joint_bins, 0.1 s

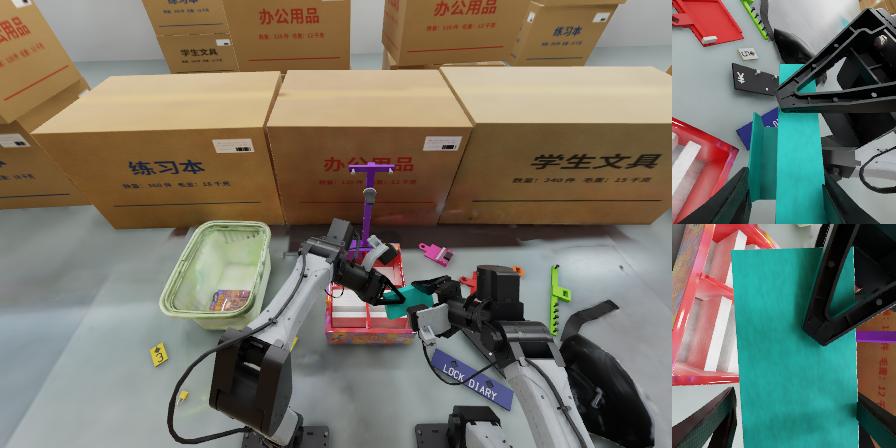R joints -2 49 50 -47 -34 -103, 241 -113 230, 60 54 -59, 61 17 78, 67. L joints -22 91 78 -58 62 21, 247 -58 238, -19 -88 -45, -72 -19 67, 40. Camera -71 69 822, 68 1 -73, -1 -100 -2

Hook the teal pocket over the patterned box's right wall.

123 127 131 123 126 123 173 128 129 129 126 128 129 74
